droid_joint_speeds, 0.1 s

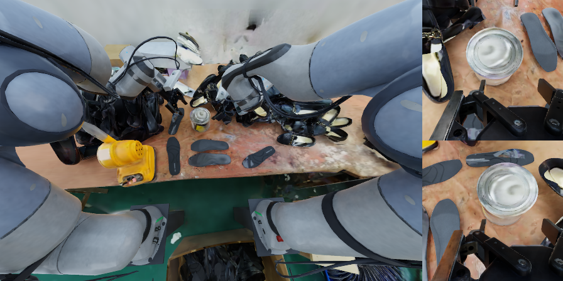R joints -3 13 22 -129 58 149 73, 550 -45 143, 16 60 -79, 97 -26 0, 88. L joints -5 21 0 -109 -39 115 -59, 570 131 162, -17 -56 -81, -97 24 3, 84. Camera 66 6 701, 47 -4 -88, -5 -100 2

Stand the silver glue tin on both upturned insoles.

[0.00, 0.00, 0.00, 0.00, 0.00, 0.00, 0.00, 0.00, -0.01, 0.12, -0.02, 0.09, -0.02, 0.03, 0.00, 0.04]
